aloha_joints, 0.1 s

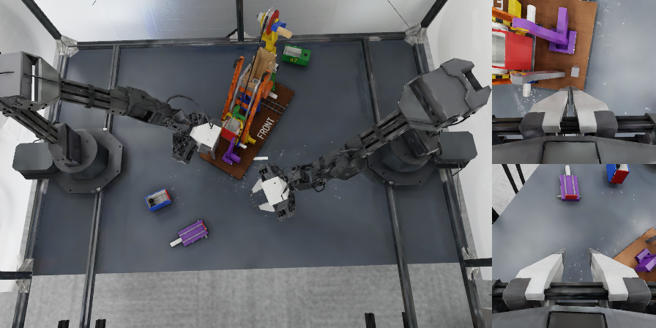R joints 19 12 40 23 -17 -32, -139 -30 72, -19 77 -62, 91 37 18, 31. L joints 9 2 43 -15 28 47, 29 123 47, -9 -33 -94, -91 40 -6, 1. Camera -319 -13 968, 30 1 -95, -2 -100 -1
[0.158, 0.042, 0.747, -0.268, 0.484, 0.828, 0.01, 0.324, 0.216, 0.705, 0.409, -0.292, -0.558, 0.50]

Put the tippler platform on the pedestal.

[0.158, 0.042, 0.747, -0.268, 0.484, 0.828, 0.02, 0.344, 0.237, 0.692, 0.597, -0.409, -0.573, 0.51]
